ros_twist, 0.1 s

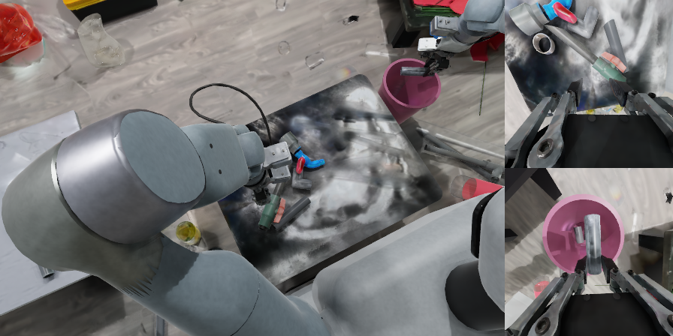R 454 -545 289, 9 -6 -99, 83 -56 10, 25. L 309 108 366, -7 -16 -98, -98 18 4, 49. Camera 132 226 1215, 28 -13 -95, -44 -90 0

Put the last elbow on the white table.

right_twist: {linear: {x: 0.000, y: 0.000, z: 0.000}, angular: {x: 0.00, y: 0.00, z: 0.00}}
right_gripper: {position: 0.015}
left_twist: {linear: {x: -0.010, y: -0.129, z: -0.012}, angular: {x: 0.09, y: -0.08, z: -0.47}}
left_gripper: {position: 0.050}
